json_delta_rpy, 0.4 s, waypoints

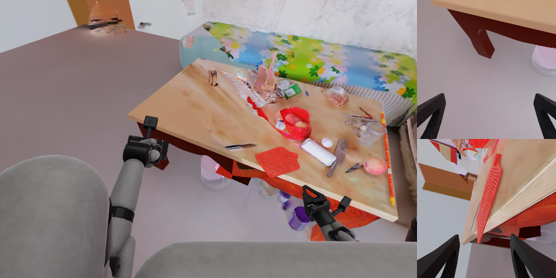R 465 -311 24, 97 24 -7, 1 -30 -95, 50. L 587 276 134, 72 12 -68, -3 -98 -20, 89. Base. Camera 64 60 715, 70 0 -72, 0 -100 1

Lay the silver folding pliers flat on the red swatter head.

{"right": {"position": {"x": -1.8, "y": -52.2, "z": 17.2}, "rotation": {"roll": -12.0, "pitch": 21.7, "yaw": -8.5}, "grip": 0.49}, "left": {"position": {"x": -0.1, "y": -0.1, "z": 0.1}}}
